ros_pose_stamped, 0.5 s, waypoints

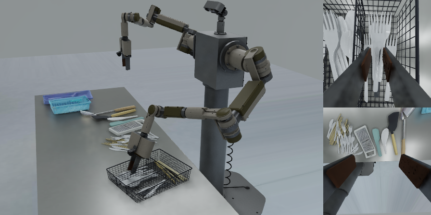R 426 -388 382, -1 -1 -100, -4 -100 1, 84. L 583 268 40, 40 13 -91, 32 -95 0, 21. Camera 952 1671 878, -33 -88 -34, -94 35 0
right_pose: {position: {x: 0.4258, y: -0.3877, z: 0.3820}, orientation: {x: 1.000, y: -0.019, z: -0.005, w: 0.006}}
right_gripper: {position: 0.0840}
left_pose: {position: {x: 0.5829, y: 0.2679, z: 0.0396}, orientation: {x: -0.963, y: -0.159, z: -0.214, w: 0.033}}
left_gripper: {position: 0.0210}

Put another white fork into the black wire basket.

right_pose: {position: {x: 0.4257, y: -0.3878, z: 0.3816}, orientation: {x: 1.000, y: -0.019, z: -0.006, w: 0.006}}
left_pose: {position: {x: 0.5781, y: 0.2429, z: 0.1066}, orientation: {x: -0.963, y: -0.159, z: -0.214, w: 0.033}}
left_gripper: {position: 0.0212}
